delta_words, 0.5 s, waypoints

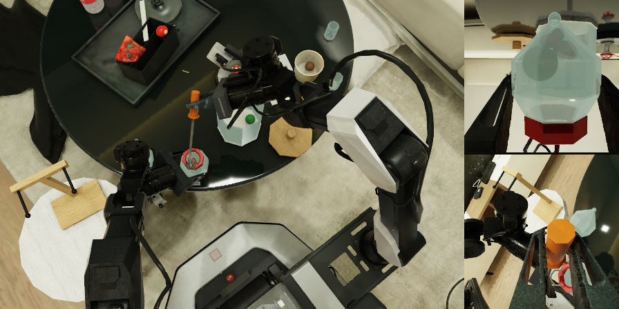R -78 714 324, -95 31 -8, 15 66 73, 16. L -95 896 247, 65 58 49, -61 1 79, 66. Camera 992, 0 96 29, 100 0 0

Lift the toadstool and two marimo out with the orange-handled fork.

R down 4 away 5 tipaway 0 close 16 L right 0 tipaway 0 close 14
